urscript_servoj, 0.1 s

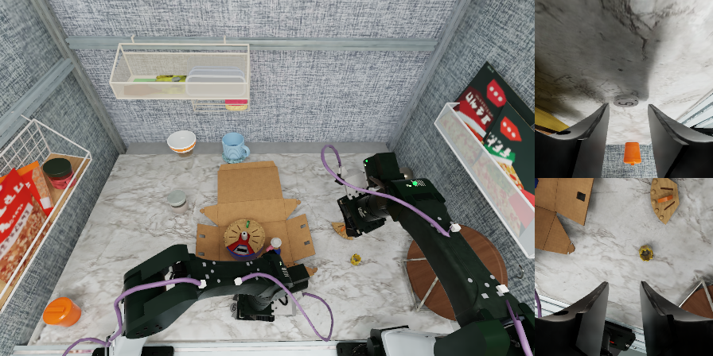R joints 7 77 73 -63 -7 -17, 272 -262 191, 38 18 -91, 42 -91 0, 32. L joints -70 119 78 -63 -5 20, 125 51 18, 0 25 -97, -100 0 0, 39. Camera -76 -17 806, 65 -2 -76, -2 -100 1
servoj([0.1165, 1.3422, 1.2778, -1.0984, -0.1298, -0.2971]) # right
rq_move(158) # right
servoj([-1.2203, 2.0770, 1.3628, -1.1067, -0.0803, 0.3495]) # left
rq_move(136) # left

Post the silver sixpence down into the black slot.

rq_move(160) # right
servoj([-1.2165, 2.0945, 1.3648, -1.0859, -0.0794, 0.3474]) # left
rq_move(135) # left
